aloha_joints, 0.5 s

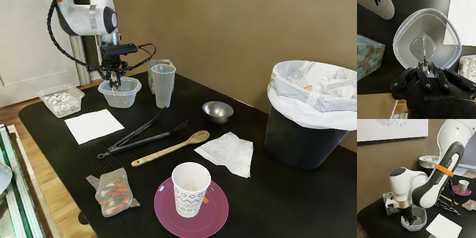R joints 22 43 15 -106 -23 142 -36, 503 364 72, 0 -8 -100, -100 3 0, 36. Camera 119 -489 498, 56 61 -56, 76 -65 5
[0.392, 0.745, 0.255, -1.842, -0.401, 2.486, -0.636, 0.41]

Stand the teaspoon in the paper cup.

[0.343, 0.567, 0.323, -1.886, -0.336, 2.350, -0.690, 0.00]
